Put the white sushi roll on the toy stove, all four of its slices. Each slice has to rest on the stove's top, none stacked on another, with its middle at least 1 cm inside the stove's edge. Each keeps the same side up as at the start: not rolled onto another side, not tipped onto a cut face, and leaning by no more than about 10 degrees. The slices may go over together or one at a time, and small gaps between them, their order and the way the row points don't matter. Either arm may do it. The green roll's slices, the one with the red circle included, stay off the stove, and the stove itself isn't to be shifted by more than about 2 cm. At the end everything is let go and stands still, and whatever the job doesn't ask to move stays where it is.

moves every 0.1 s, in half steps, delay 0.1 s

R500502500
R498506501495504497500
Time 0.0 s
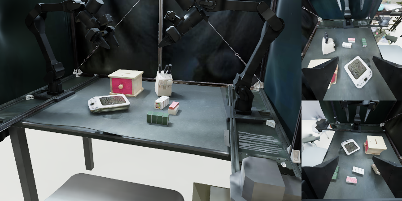C520 R510538513425564516521500598087 L459542528569568476468498405087

R494514502490508494500
R493518504488514493500
R493526504483518492500
R491532506481522491500
R489536507478526489500
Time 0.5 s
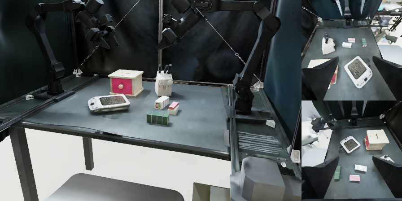C520 R509542513430570517531508595086 L459542528569568476468498405086

R489540505477530485500
R489546505477534483500
R491548504475538484500
R491552506477542483500
R493552506477544485500
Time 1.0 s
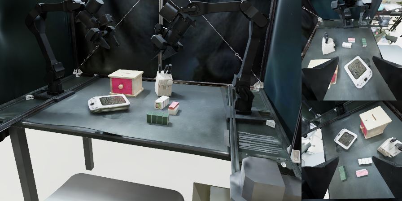C520 R506554515446582519558520579086 L459542528569568476468498405086

R495556505479546483500
R497558505481548482500
R500558506485552481500
R500556506489552482500
R502556506492552484500
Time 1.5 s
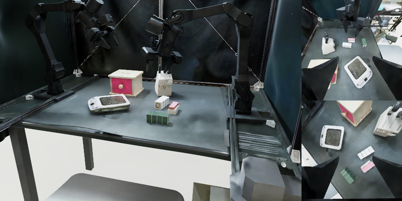C520 R506569516469592524588518544086 L459542528569568476468498405086

R503556505494552485500
R505554505496550486500
R505550505501550487500
R507548504503546487500
R507544504505544488500
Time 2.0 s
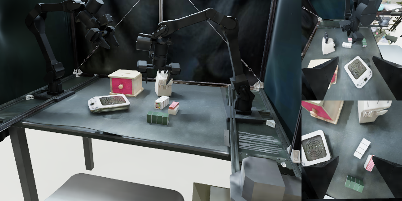C520 R507582517493595529600506502086 L459542528569568476468498405086

R509540504506542490500
R509538504508538492500
R507534502509536494500
R507530502511530493500
R507526502509526494500
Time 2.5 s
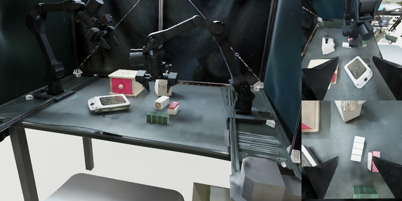C520 R509592518512593535595500469086 L459542528569568476468498405086

R507520504509522496500
R505516503507518496500
R504512501506512498500
R500506500504506499500
hold
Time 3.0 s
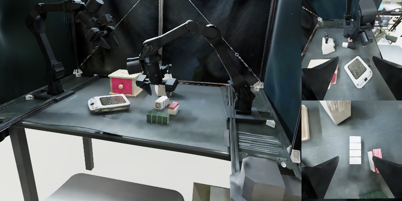C520 R511597518521590538589499454086 L459542528569568476468498405086

hold
hold
hold
hold
R503508503500500500466
R503518503500500500466
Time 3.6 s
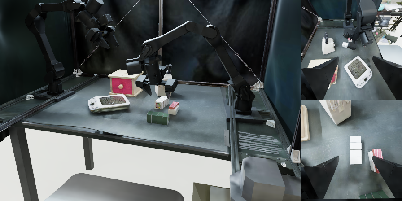C520 R511597518522590538589498454079 L459542528569568476468498405086

R505522505500500500481
R503522505
R503522505
R503522505
R503522505
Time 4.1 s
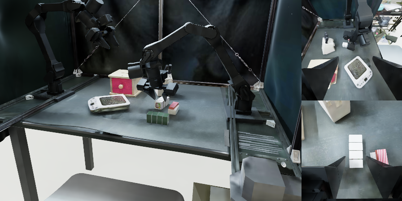C520 R511602519521590538588500453051 L459542528569568476468498405086

R503522505
R502522506
R502522506
R503516505
R503512503
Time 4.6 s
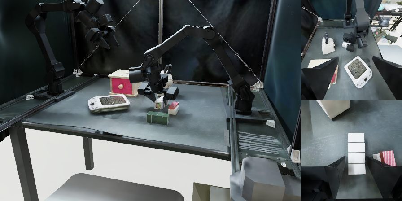C520 R512607521521590538588499453052 L459542528569568476468498405086

R501506502500498500470
R500504500499498498470
R500502500499500498483
R501500502500500500490
R501502502500500500490
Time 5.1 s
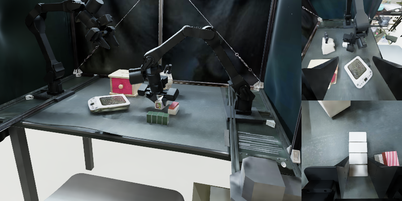C520 R512609521521590538589499454032 L459542528569568476468498405086

R502502499500500500490
R499490498 L496492501
R498480494 L492484502
R497472495 L492478502
R496470493 L490476503
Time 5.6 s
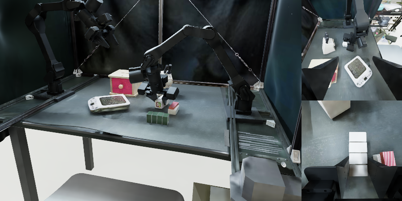C520 R512606520521590539589499454032 L458540529569568476468498405086

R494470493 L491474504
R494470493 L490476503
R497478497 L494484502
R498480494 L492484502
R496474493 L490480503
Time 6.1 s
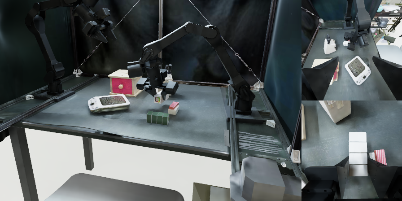C520 R511600519521590539589499454032 L456535529569568476468498405086

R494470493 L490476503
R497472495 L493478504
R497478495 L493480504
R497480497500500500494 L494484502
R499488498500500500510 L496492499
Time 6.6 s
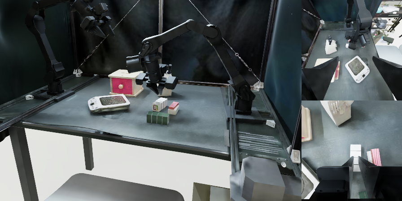C520 R510594517521590539589499454018 L454530530569568476468498405086

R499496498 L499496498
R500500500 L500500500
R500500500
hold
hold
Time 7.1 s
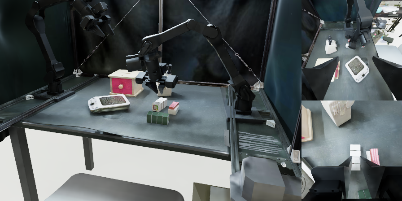C520 R510593517521590539589498455020 L454529530569568476468498405086

hold
R500500500500500500540
R500500500500500500540
R500500500500500500540
R500500500500500500529
R500500500500500500516
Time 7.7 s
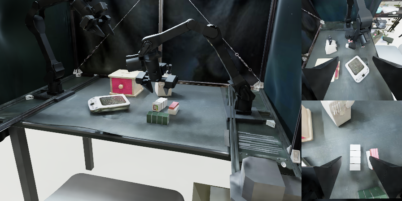C520 R510593517521590539589498454070 L454529530569568476468498405086

hold
hold
hold
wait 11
R500508500500500500467
R502518499502502499467
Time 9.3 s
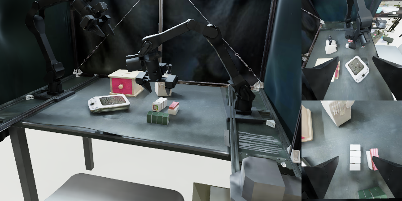C520 R510593517521590539589498454078 L454529530569568476468498405086

R502522499501502498482
R500522500
R501520502
R503520503
R503522503
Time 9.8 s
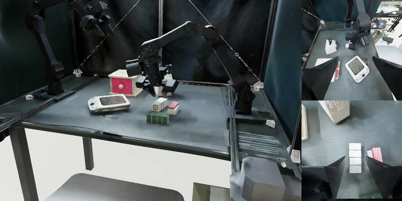C520 R511598517523589539588498453051 L454529530569568476468498405086

R502522506
R503522505
R503522505
R503522505
R503520505
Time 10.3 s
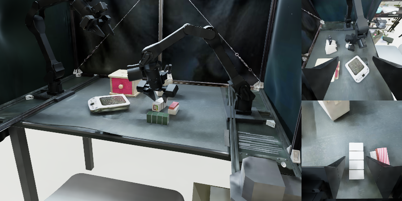C520 R511604518522589539588499453052 L454529530569568476468498405086

R503520505
R503522505
R502516506
R501510504
R501506502502500499470
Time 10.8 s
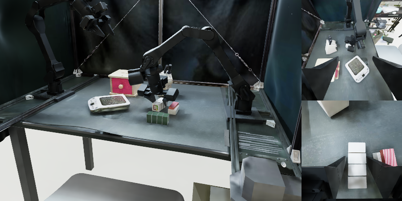C520 R512608519522589539588498453052 L454529530569568476468498405086

R500504500502500499470
R500500500500500500484
R500500500500500500490
R500500500500500500490
R500500500500500500490
R499490498
R498480494
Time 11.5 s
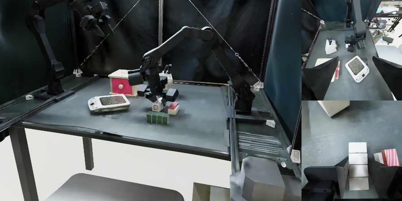C520 R512609520522589539588499453033 L454529530569568476468498405086

R496474493
R494470493
R496470493
R496468493
R497478495
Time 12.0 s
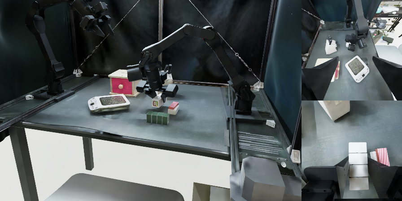C520 R511602518523589539588498453033 L454529530569568476468498405086

R497478495
R497474495
R497470495
R495472495
R497476495
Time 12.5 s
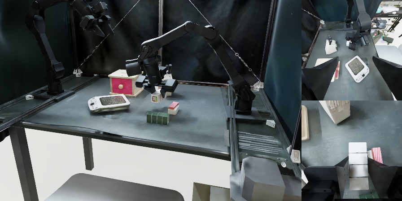C520 R510596517523589539588498453033 L454529530569568476468498405086

R497478495
R497486497
R498494499
hold
hold
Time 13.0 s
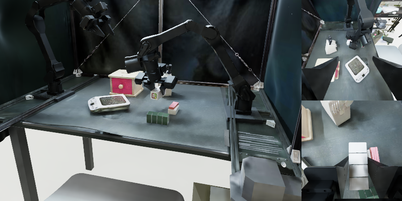C520 R510593516522589539588498453033 L454529530569568476468498405086

hold
R498500501
R492500500498494501490
R482502501496488501490
R471504501494482502490
R461504502494476502490
R455504502492470502490
R449504501492466502490
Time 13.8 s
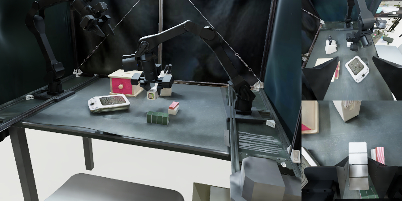C520 R504594516516591538594497466033 L454529530569568476468498405086

R443504503492462502490
R437502504495458503490
R435502505495456503490
R433500503497452503490
R431498506499452504490
